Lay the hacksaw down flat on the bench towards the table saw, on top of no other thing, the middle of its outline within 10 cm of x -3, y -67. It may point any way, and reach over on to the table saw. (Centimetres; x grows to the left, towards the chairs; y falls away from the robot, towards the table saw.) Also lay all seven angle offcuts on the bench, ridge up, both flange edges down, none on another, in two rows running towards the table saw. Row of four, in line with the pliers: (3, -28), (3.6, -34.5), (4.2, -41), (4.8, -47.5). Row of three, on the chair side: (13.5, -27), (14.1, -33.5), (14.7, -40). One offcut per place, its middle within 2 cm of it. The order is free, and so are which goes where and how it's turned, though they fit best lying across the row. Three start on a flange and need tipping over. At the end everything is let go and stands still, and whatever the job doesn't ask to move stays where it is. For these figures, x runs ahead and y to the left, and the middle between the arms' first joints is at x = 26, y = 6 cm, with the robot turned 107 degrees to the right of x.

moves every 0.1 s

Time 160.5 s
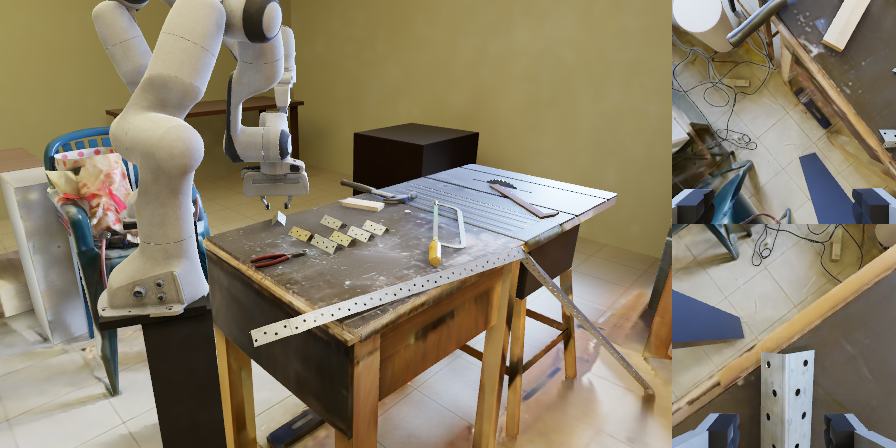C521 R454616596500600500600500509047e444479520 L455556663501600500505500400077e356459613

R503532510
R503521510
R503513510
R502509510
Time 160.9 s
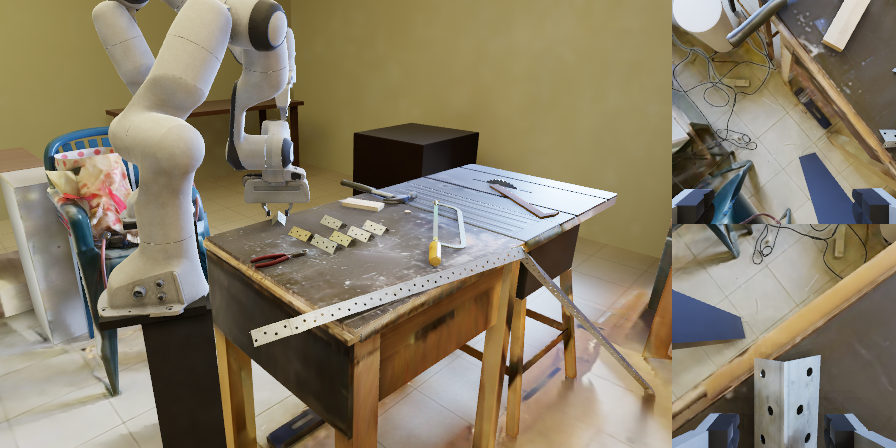C521 R454622597499600499600502509047e447484524 L455556663501600500505500400077e356459613

R502509509
R501509507
R501509504
R501506502
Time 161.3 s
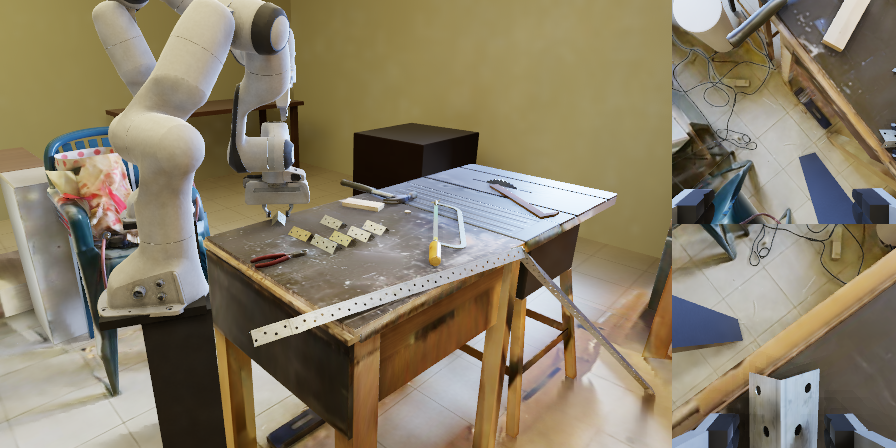C521 R454624599500600500600500508047e448485525 L455556663501600500505500400077e356459613

R501503501
hold
R501497499
R500496498
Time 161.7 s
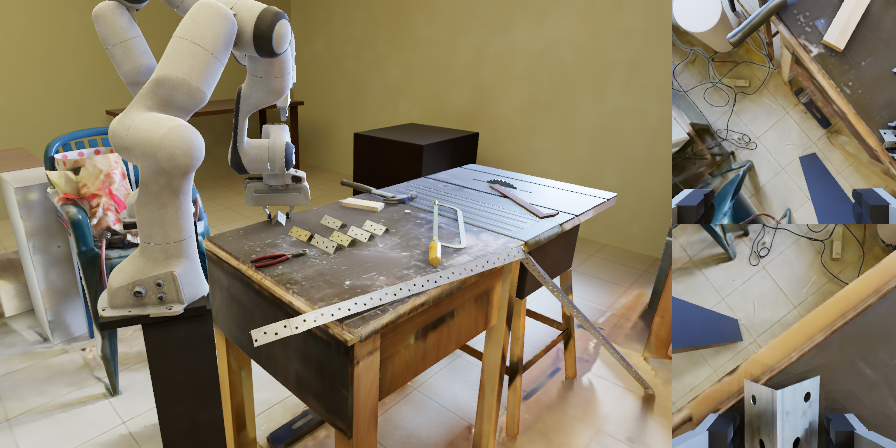C521 R454625599499600500600501508047e449487526 L455556663501600500505500400077e356459613

R500496498
R500496498
R500496498
R500496498
R500496498
R500496498
R500496498
R500497498
R499498498
R498499498
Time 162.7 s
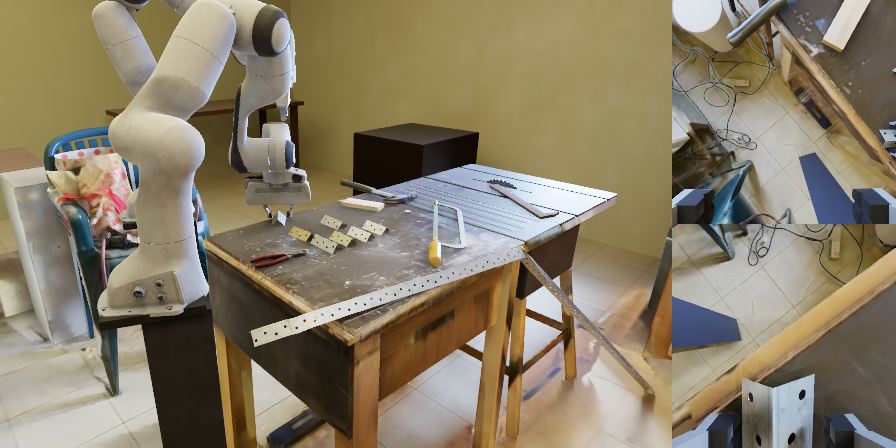C521 R455624599500600500600500508047e449486525 L455556663501600500505500400077e356459613

R498500498
R498500498
R498500499
hold
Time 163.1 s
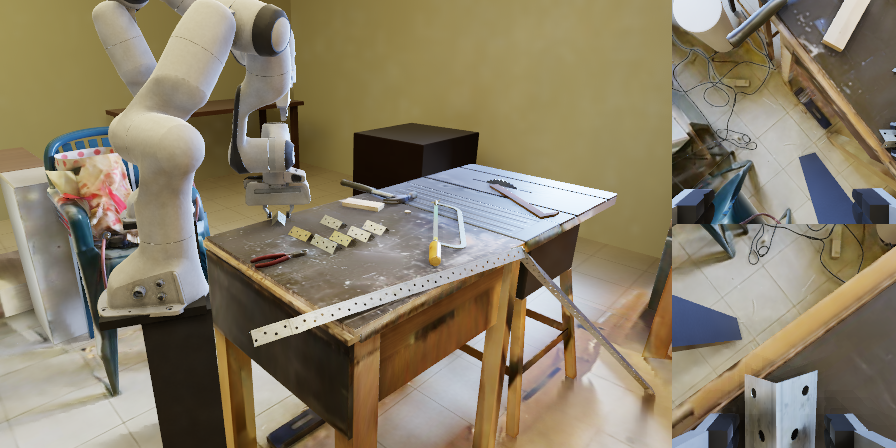C521 R454624599500600499600500508047e448486525 L455556663501600500505500400077e356459613

hold
hold
hold
R500500500501501500482
R500502500501501500482
